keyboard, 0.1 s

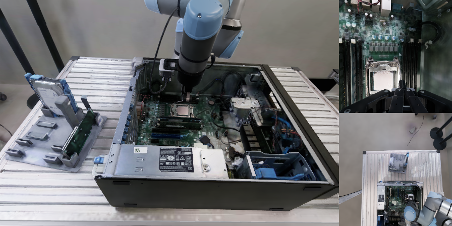R 77 409 471, 1 96 28, 2 -28 96, 0. Camera 476, 4 72 69, 100 -6 0

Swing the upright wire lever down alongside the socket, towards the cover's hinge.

> d1 f1
